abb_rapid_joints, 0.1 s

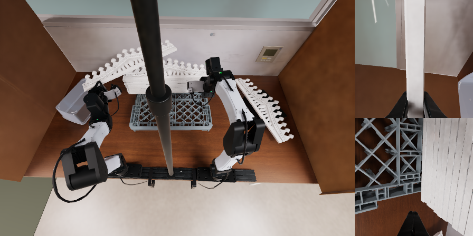R joints 11 93 89 -55 -4 -84, 398 -159 241, 49 16 -86, 86 8 50, 0. L joints 19 66 29 39 -2 83, 369 372 292, 94 34 2, 6 -11 -99, 12. Camera -145 -47 863, 50 2 -86, 5 -100 0
T_ROB_R: MoveAbsJ [11.2,93.1,88.7,-55.0,-3.6,-84.0], vmax, fine, tool0;
T_ROB_R: g_MoveTo 0.0;
T_ROB_L: MoveAbsJ [18.7,66.2,28.9,38.7,-2.5,83.3], vmax, fine, tool0;
T_ROB_L: g_MoveTo 12.4;

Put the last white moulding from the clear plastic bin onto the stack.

T_ROB_L: MoveAbsJ [12.5,66.6,29.9,39.6,-4.1,83.5], vmax, fine, tool0;
T_ROB_L: g_MoveTo 0.0;
